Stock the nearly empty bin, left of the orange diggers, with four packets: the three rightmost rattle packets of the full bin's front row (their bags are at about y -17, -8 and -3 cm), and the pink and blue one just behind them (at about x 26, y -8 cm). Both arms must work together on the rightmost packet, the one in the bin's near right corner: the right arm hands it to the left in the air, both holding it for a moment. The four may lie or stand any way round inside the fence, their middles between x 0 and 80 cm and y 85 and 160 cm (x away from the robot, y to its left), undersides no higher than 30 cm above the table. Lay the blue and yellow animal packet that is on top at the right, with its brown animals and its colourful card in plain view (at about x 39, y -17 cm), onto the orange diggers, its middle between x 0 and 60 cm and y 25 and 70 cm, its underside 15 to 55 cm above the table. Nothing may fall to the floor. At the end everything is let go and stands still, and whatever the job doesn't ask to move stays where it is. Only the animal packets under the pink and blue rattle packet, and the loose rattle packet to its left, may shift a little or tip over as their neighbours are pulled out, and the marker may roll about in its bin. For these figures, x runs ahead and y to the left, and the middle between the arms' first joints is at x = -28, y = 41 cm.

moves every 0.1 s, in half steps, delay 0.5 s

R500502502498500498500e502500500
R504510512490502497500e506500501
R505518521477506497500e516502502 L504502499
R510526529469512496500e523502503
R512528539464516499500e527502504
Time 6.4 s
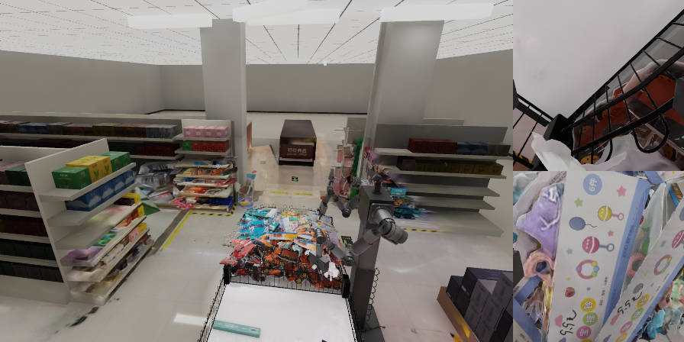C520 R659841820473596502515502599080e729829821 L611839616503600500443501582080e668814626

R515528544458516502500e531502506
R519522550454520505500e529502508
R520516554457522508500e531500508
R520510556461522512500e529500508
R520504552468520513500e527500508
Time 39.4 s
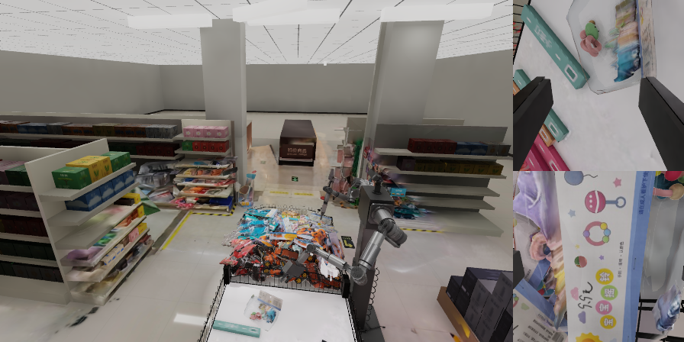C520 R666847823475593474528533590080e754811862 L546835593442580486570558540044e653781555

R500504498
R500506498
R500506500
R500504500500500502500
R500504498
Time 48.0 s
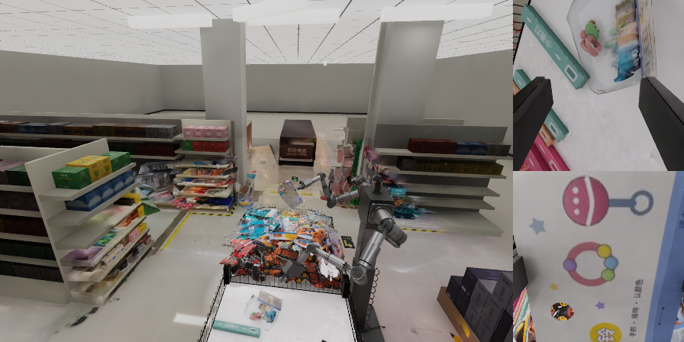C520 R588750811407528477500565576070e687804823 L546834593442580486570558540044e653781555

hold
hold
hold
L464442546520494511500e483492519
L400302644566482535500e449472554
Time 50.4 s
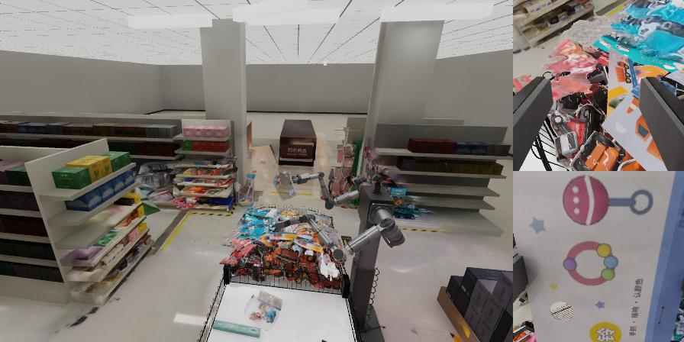C520 R581736808403515480495568573070e678799807 L538778692436551557571513569044e635774596

L624438660521524493500e509484588
L611446623517522493500e513484573
L626436629519524491500e515480579
L603452598513518494500e515484560
L542478538506506497500e506492525
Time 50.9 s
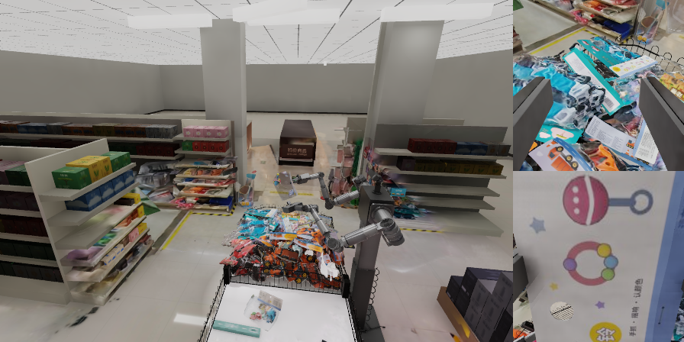C520 R581736808403515480495568573070e678799807 L571760755462533586589487544044e634772621

L507496507
hold
hold
hold
R504496489
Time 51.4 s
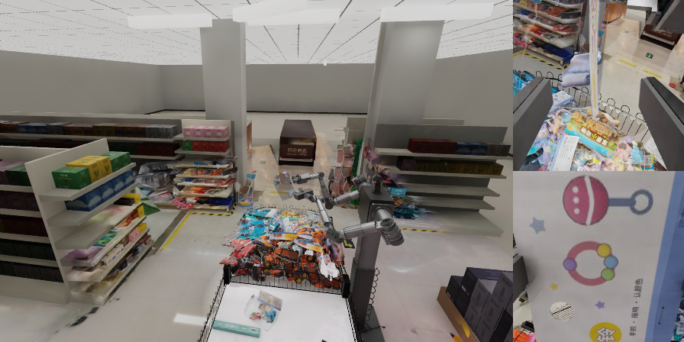C520 R581736808403515480495568573070e678799807 L595748779477523594593478528044e637768639

R509494476
R508492475
R510490472
R507492481
R505494481
R509494476
R510492472
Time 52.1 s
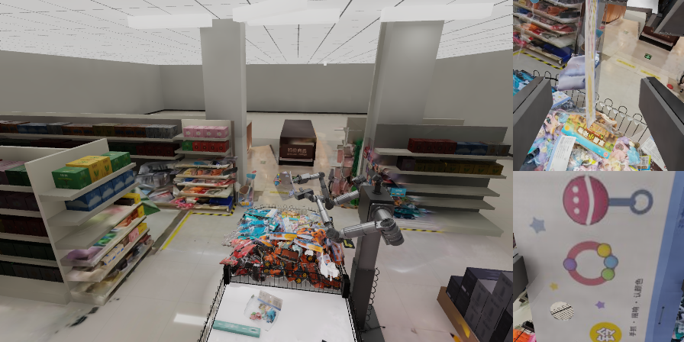C520 R582735805403515481496568573070e678799806 L595748779477523594593477529044e637768639

R510490472
R506494483
R501496494 L500500500500500500460
R500498498 L500500500500500500460
L500500500500500500475
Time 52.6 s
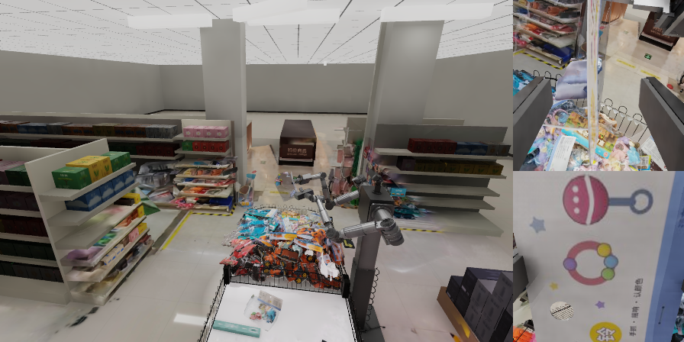C520 R584733799403515481496568573070e677799803 L595748779477523594593477529044e637768639

L500500500500500500495
hold
hold
hold
R502500500500498500514
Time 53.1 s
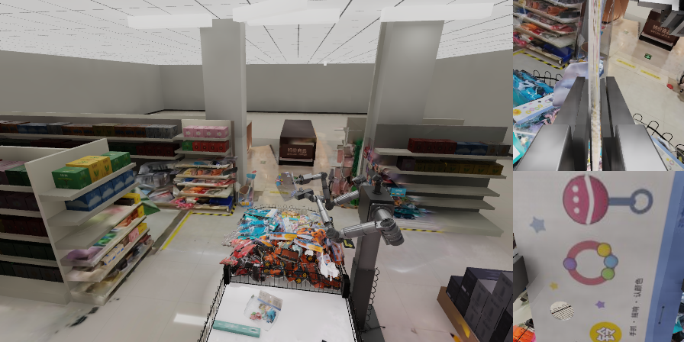C520 R585733797403515480496568573070e677798801 L595748779477523594593477529002e637768639

R500500500500500500511
hold
hold
hold
hold
R512500502
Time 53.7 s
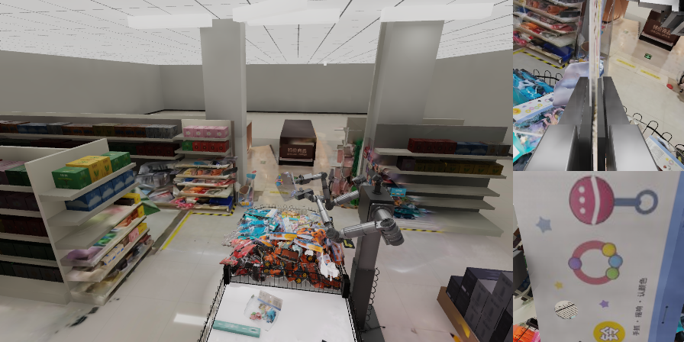C520 R585733797403515480496568573081e677798801 L595749779477524594593477529001e637768639

R523498505
R525496506
R525494506
R523496507
R521496505
R513490504500500500460
R508486503500500500460
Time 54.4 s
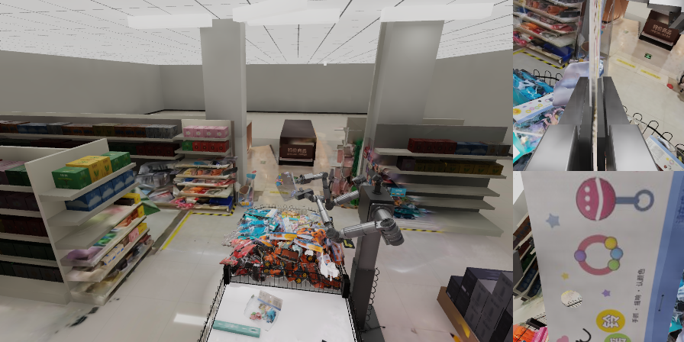C520 R589732797403515480495568573081e677798802 L595748779477524594593477529001e637768639

R507484503500500500472
R504484501500500500487
R502484502500500500494
R504488501
R504488501
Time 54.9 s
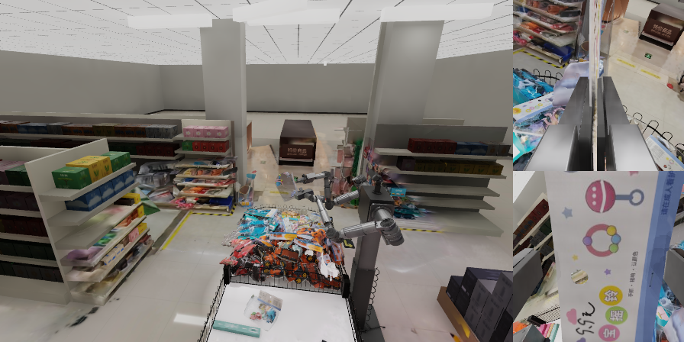C520 R593730797403515480495568573046e676797803 L595748779477524594593477529001e637768639

R502490502
R502492502
R502492502
R502492500
R502494500e500498512
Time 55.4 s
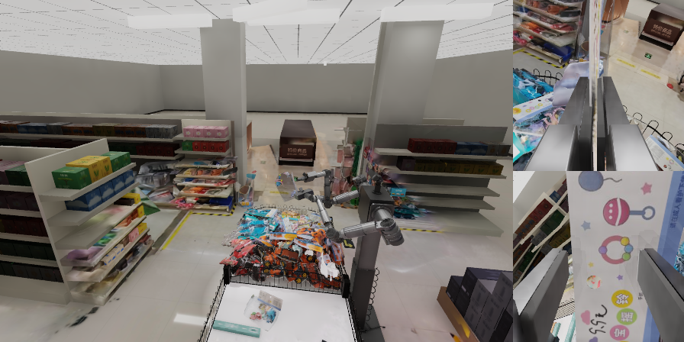C520 R595726797403515479495568573034e674794804 L595748779477524594593477529001e637768639

R502496502e500500512
R503496504
R502494502
R502494500
R502496500
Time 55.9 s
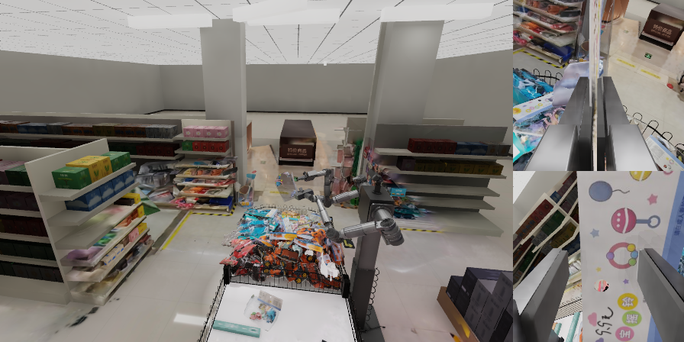C520 R595725798403515480495568573034e673792804 L595748779477524594593477529001e637768639

R500496500
R500496502
R502494502
R502494500
R502494500
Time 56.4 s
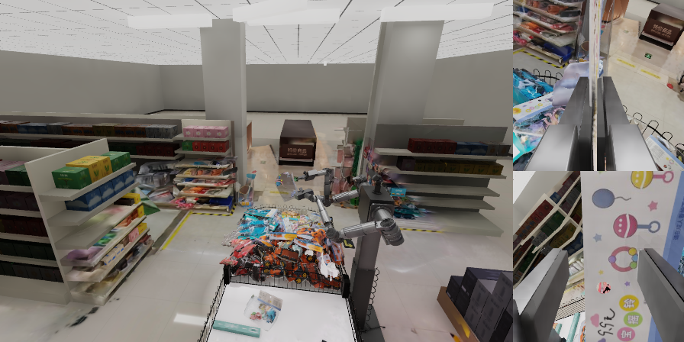C520 R596724798403515480495568573034e672791806 L595748779477524594593477529001e637768639

R502496502
hold
hold
hold
hold
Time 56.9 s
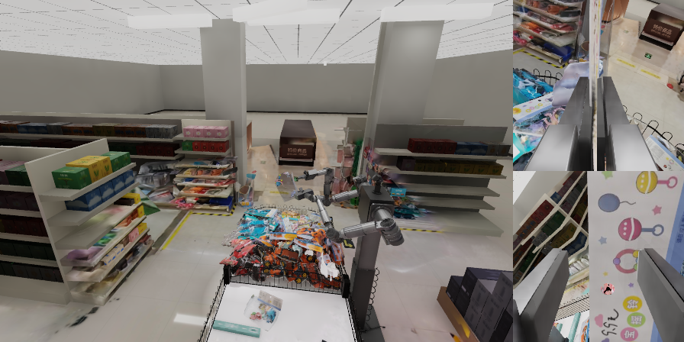C520 R596722798403515479495568573034e671790806 L595749779477524594593477529001e637768639

L472504474500496502499e498508484
L397516404497480508499e492532445
L312530303494460515499e493558394
L258544200489444522499e502578350
L349536296492462511499e504548400
L358536248486456514499e516546387
L400518312488468514499e514534419
L387524225482454515499e526536387
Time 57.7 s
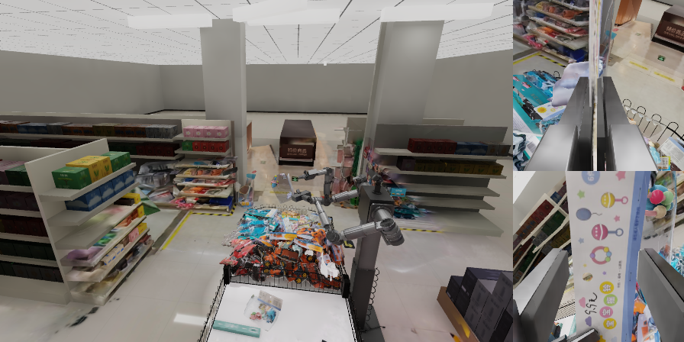C520 R596722798403515479495568573034e671789806 L567752750456523587587487548001e636774626

L426514299484466512499e523528420
L430506229480456515499e535526396
L440484143469442523499e552528369
L470492266479462511499e536514412
L494488331483474509499e529506437
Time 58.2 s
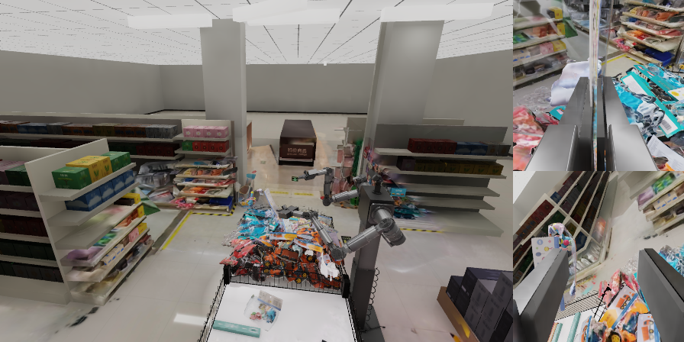C520 R596722798403515479495568573034e671789806 L536757695427524564566505575001e640785600

L498478351485476510499e526506446
L500492419493486505499e516502469
L502500486
hold
hold
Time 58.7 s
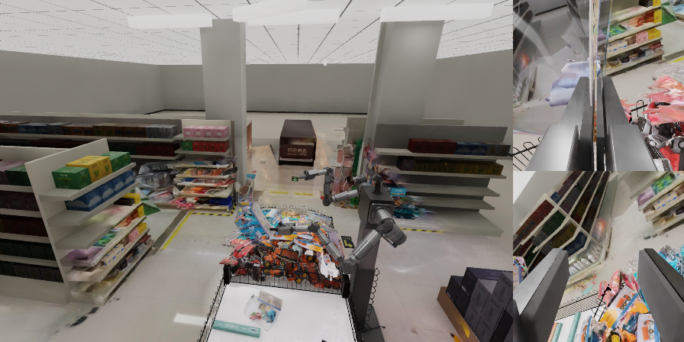C520 R596722798403515479495568573034e671789806 L524755631407522528534528590001e647791578

hold
L493552469501492490499e510512499
L493694386502470461499e540548494
L529854294502446433499e579584490
L532744362501464453499e558558494
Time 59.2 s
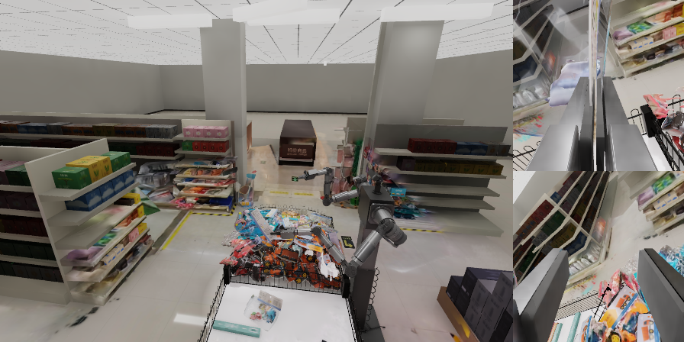C520 R596722798403515479495568573034e671789806 L524754620404520521527531591001e652793573

L590774341498460448499e572562492
L573698376498468462499e554544494
L638752349496460448499e575552491
L603670390495470464499e554536494
L637680389494468460499e564538493
L636654393495470464499e558530494
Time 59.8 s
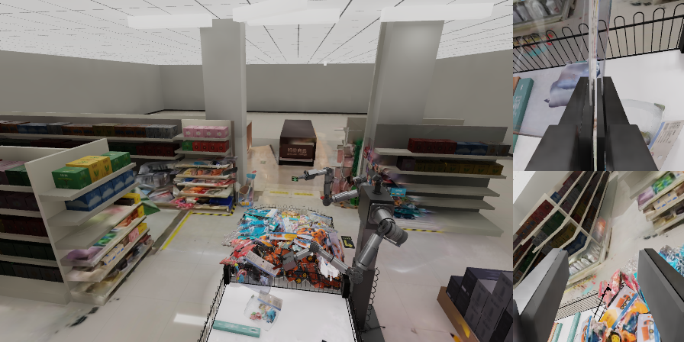C520 R596722798403515479495568573034e671789806 L532815582419558490505524597001e664805571

L579586446497486480499e536518495
L517514491
hold
hold
hold
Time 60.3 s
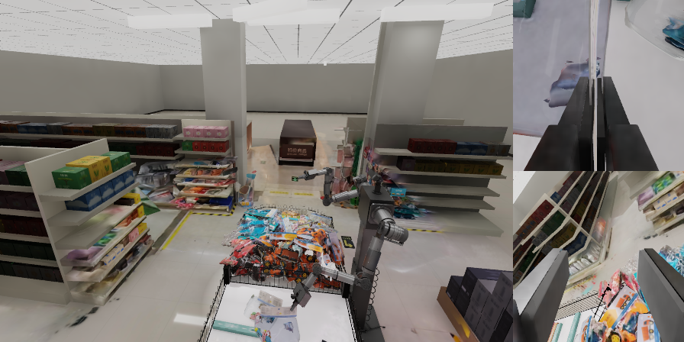C520 R596722798403515479495568573034e671789806 L565867549454582467485529594001e677814570

hold
R497512505e507510503
R491548524501504494500e520528513
R489598550504508483500e539550529
R492646572504512475500e561572544
R501686591508514469500e587588554
R519720604511514462500e610594563
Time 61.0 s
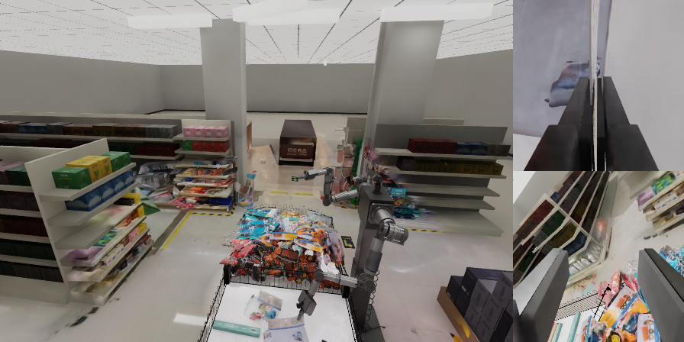C520 R596722798403514480495568573034e673792808 L567868549455583466485530594001e681816569

R543746615512516458500e635596569
R573758625515514453500e658588572
R605760622517512451500e674570572
R631744620519512451500e684550572
R654730617521508448500e686528570
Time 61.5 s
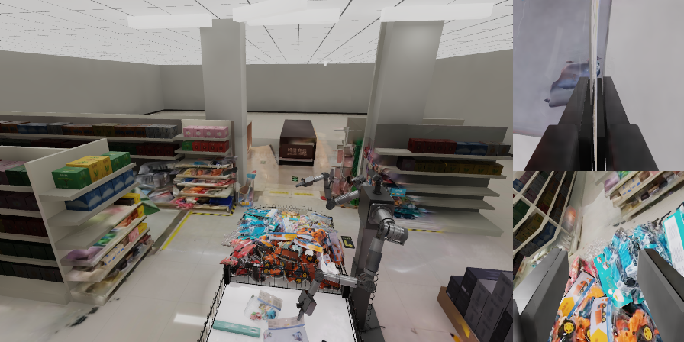C520 R596761818408537491517562576034e691808818 L567868549455583466485530594001e681816569

R669704609519504451500e681504565
R674672598518502455500e670486560
R670642586518502457500e653470552
R654608573517500463500e626462546
R628580558514496470500e600460536
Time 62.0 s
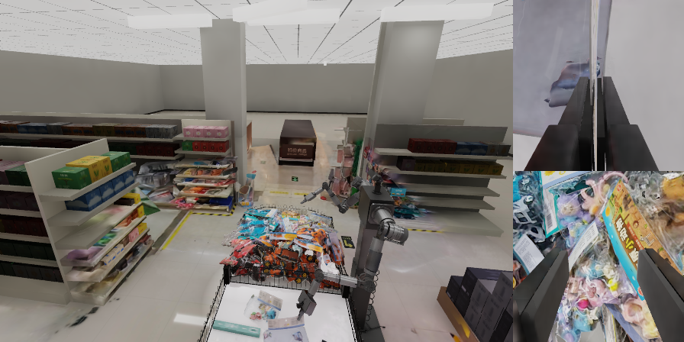C520 R623824848431572508546536581034e732823836 L567868549455583466485530594001e681816569

R597554542509496476500e571466526
R558530526504498487500e541478516
R524512511e517490506
R508504503
hold
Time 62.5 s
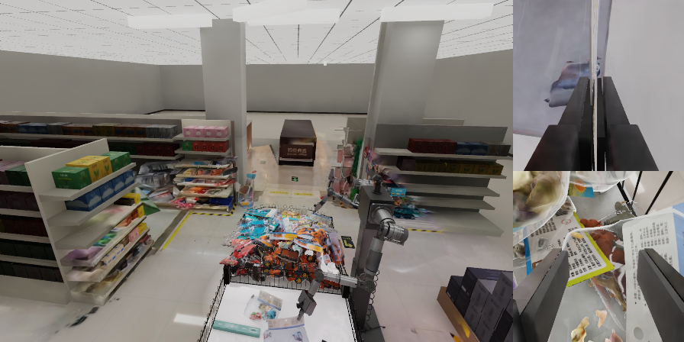C520 R663858869459589520554506584034e766819848 L567868549455583466485530594001e681816569

hold
hold
R497510505 L500512500
R493520509 L500526500
R494524511 L500530500
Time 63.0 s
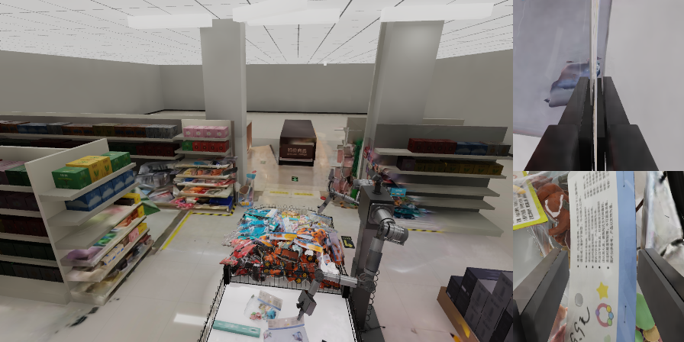C520 R670862872464591521553501585034e774815851 L567868549455583466485530594001e681816569

R494524511 L500528500
R494526511500498498500 L502528500
R494526511 L502530500
R492524511 L502530500
R493518507 L502524500
R496512503 L502516502
R498510502 L502512500
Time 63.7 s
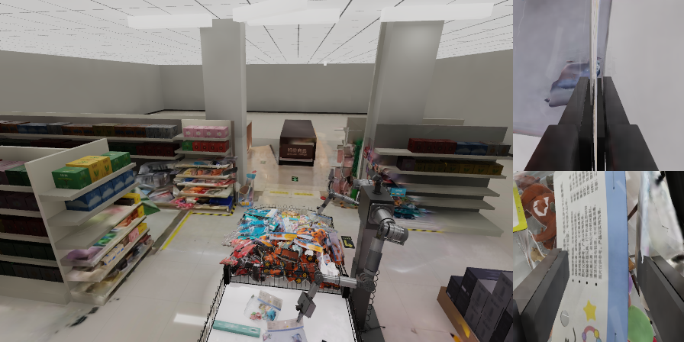C520 R669867876464591522552500585034e774816850 L566874548454582466485530594001e681817570

R498506502 L500508500
hold
R500500500502500500468 L500500500500498500540
R500500500502500500467 L500500500500498500540
R500500500500498500477 L500500502500500500527
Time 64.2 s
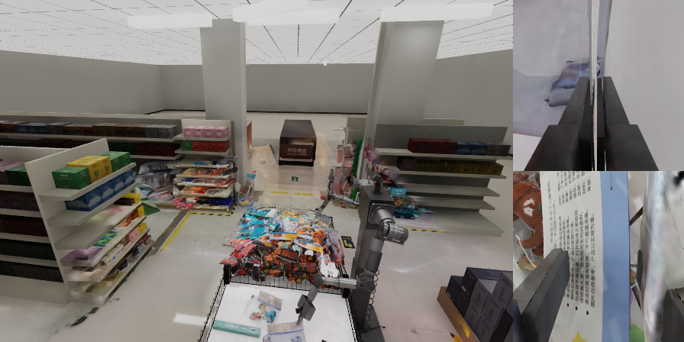C520 R667872877464591521552501585033e772817850 L566880548454582466485530594001e682818571

R500500500500498500479 L500500500500500500505
R502500500500500500479
R500500500500500500480
hold
hold
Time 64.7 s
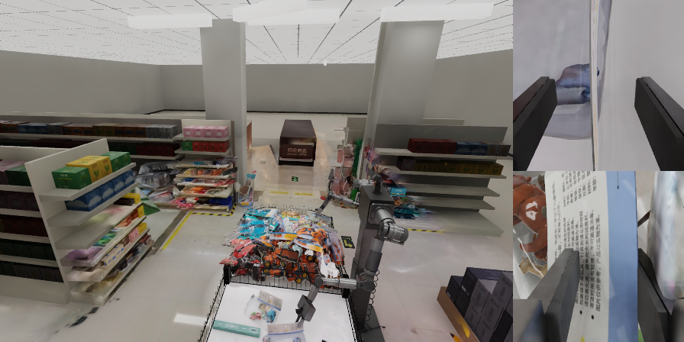C520 R666872877463591521552501585022e772817849 L567880548455582466485530594043e682818572

R499494492 L507490505
R496488484 L511480508
R491486483 L511476508
R491486483 L511478508
R491486481 L512478510
R491486481500500502483 L512478510
R491484481500500502484 L511476508
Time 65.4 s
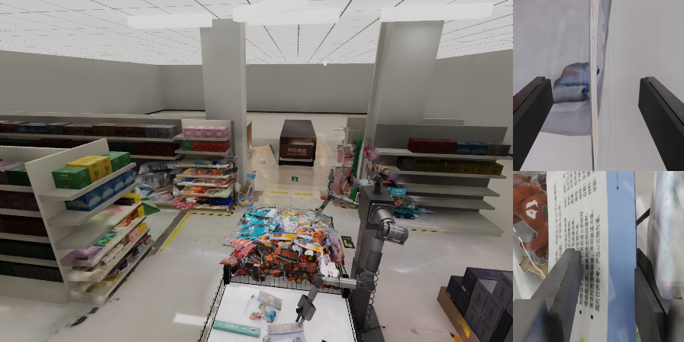C520 R667871876464591522552500585020e772817849 L567878549455582466484530594044e682818571

R494488485500500500485 L509482507
R494488487498502500486 L505482503
R494484485498502500487 L502476502
R493482483500500502488 L500472502
R493482483500500502489 L500470502
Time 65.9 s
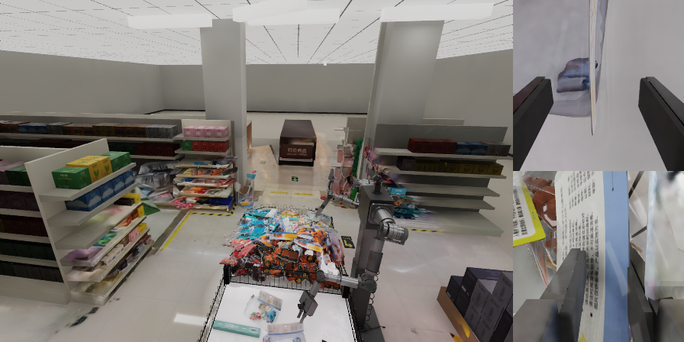C520 R665867872464591522552500585015e770818849 L571872552455582466484530594044e684819571

R493484483498502500490 L500470500
R493484483500502500491 L500470500
R493482483500500502492 L500472502
R494486487498500502493 L500478500
R497486492498502500494 L500478500
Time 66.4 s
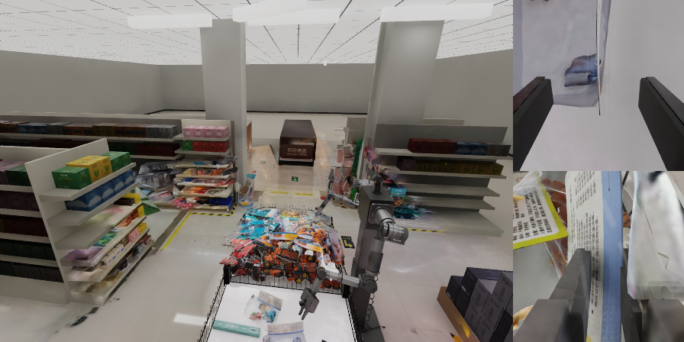C520 R664863868464591522552500586010e767819849 L572866553455583466484530594044e685819570

R497480492500502500495 L500474500
R495476493500500500495 L498470498
R495476493 L498470498
R495476495 L498470500
R495476495 L498470500
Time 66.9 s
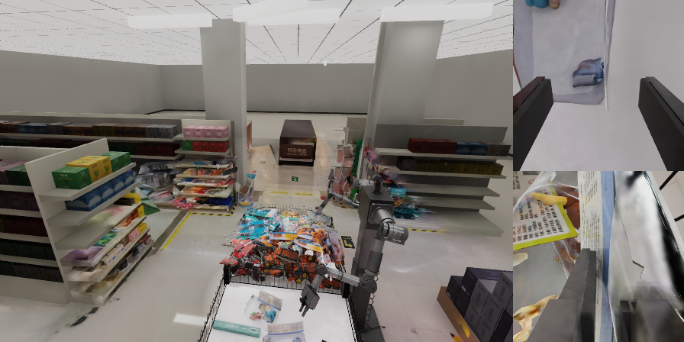C520 R664860864464591522552500586006e765819849 L573860553455583466484530594044e683818569

R495476495 L498470498
R497480496 L498476500
R497480496 L498476500
R498478498 L498474500
R498476498 L498470498
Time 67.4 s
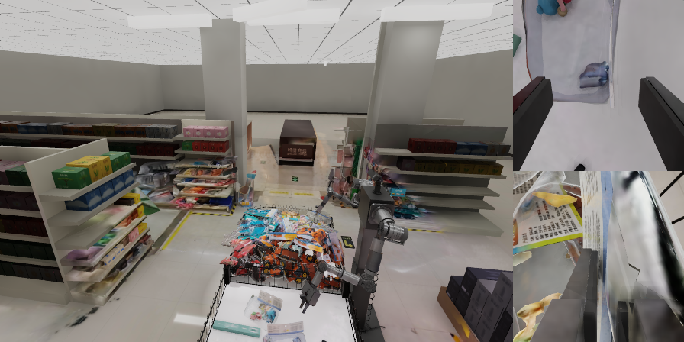C520 R663854862465591521551500586005e761819850 L573851553455583466484530594044e681816569

R498476498 L498470498
R497474496 L498470500
R497474496 L498470500
R496474499 L498470500
R496480499 L498476500
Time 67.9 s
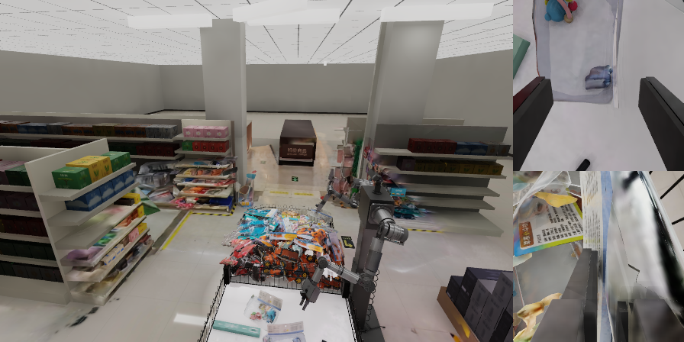C520 R663849861465591521551500586005e758819851 L573846553455583466484530594044e679814568

R496490501e499492510 L498488498
Re503494510
hold
hold
hold
